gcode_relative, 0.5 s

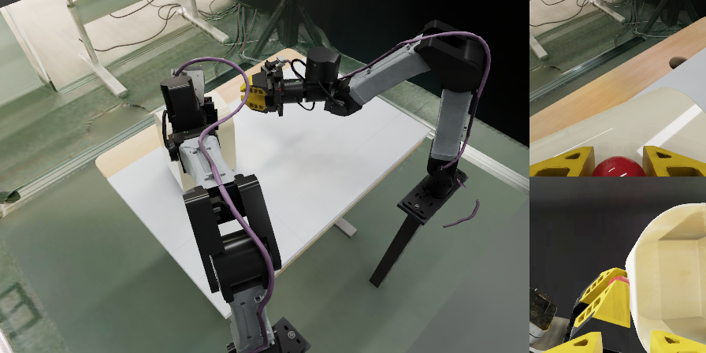R 424 -37 222, 62 78 0, -1 0 -100, 23. L 471 72 227, 72 -57 -40, -62 -78 0, 23. Camera -109 401 816, 44 -41 -80, -68 -73 0

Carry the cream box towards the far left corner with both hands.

T1 G91 G1 X0.0 Y0.0 Z0.0 A0.1 B0.1 C0.0 S29.8
T2 G91 G1 X-2.9 Y3.0 Z22.2 A0.1 B0.1 C0.0 S42.8
